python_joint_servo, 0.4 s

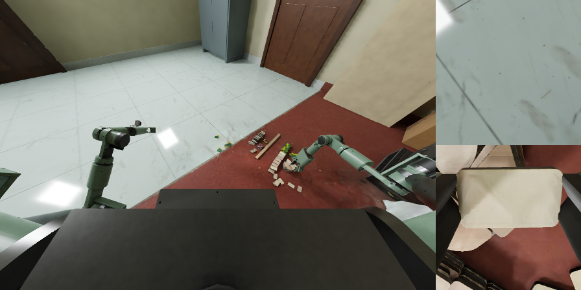R joints 122 -47 -120 -52 63 75 93, 551 -602 78, 0 0 -100, -100 -3 0, 46. L joints 69 91 -90 -111 4 83 -16, 675 456 366, 74 1 -67, -2 -100 -3, 75. Torso joints 69. Base. Camera 104 2 941, 61 0 -79, 0 -100 1
right.servo_j([2.134, -0.827, -2.097, -0.914, 1.100, 1.304, 1.617])
right.gripper.move(0.046)
left.servo_j([1.213, 1.581, -1.568, -1.945, 0.076, 1.455, -0.280])
left.gripper.move(0.075)
torso.move(0.069)
base.move(0.000, 0.000, 0.000)

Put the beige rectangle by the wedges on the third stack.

right.servo_j([2.167, -0.849, -2.132, -0.927, 1.091, 1.312, 1.509])
right.gripper.move(0.040)
